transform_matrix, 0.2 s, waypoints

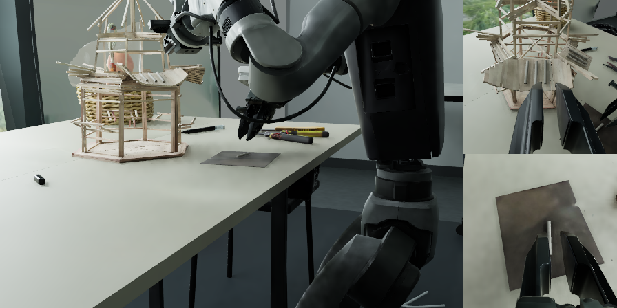R 250 -45 40, 12 75 -64, 99 -16 0, 11. L 331 85 203, 70 -65 -31, -68 -73 0, 11. Camera -128 922 199, 38 -91 -18, -92 -39 0
right matrix: 0.103 0.987 0.123 0.250 0.637 -0.160 0.754 -0.045 0.764 0.001 -0.645 0.040; gripper: 0.011
left matrix: 0.227 -0.679 0.698 0.331 -0.209 -0.734 -0.646 0.085 0.951 0.001 -0.309 0.203; gripper: 0.011

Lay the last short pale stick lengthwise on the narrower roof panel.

right matrix: 0.105 0.986 0.126 0.250 0.637 -0.164 0.753 -0.043 0.763 0.001 -0.646 0.035
left matrix: 0.226 -0.679 0.698 0.331 -0.208 -0.734 -0.647 0.085 0.952 0.001 -0.307 0.203
